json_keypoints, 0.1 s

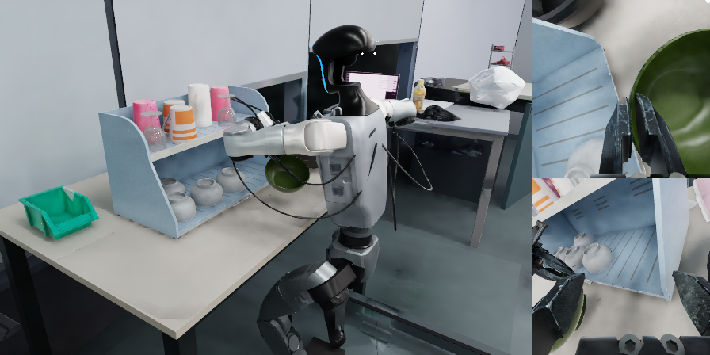R 249 -220 136, 82 53 -22, 41 -80 -43, 83. L 253 -85 116, 4 -65 -76, -88 34 -34, 4. Camera -343 922 528, 49 -78 -37, -85 -53 0
{"right": {"points": [151.1, -283.5, 161.6, 228.4, -178.3, 158.2, 270.5, -261.5, 113.4]}, "left": {"points": [248.1, -6.8, 207.7, 242.5, -80.6, 112.4, 263.8, -88.7, 120.5]}}

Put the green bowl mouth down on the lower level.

{"right": {"points": [152.2, -291.8, 152.5, 222.3, -182.1, 163.3, 265.5, -252.1, 101.0]}, "left": {"points": [236.4, 0.4, 207.7, 241.1, -86.1, 124.0, 256.7, -92.9, 134.4]}}
